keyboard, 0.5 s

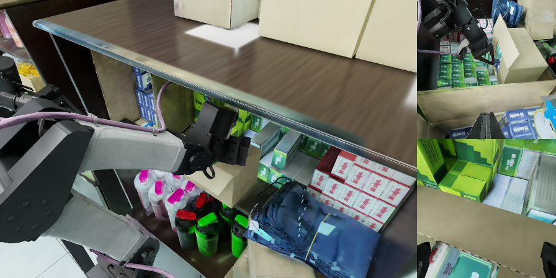R 39 457 525, 29 54 79, 94 0 -35, 89. L -320 378 533, 96 23 -17, -22 97 4, 0. Camera 611, -1 65 76, 100 1 0

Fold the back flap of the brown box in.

R> f1
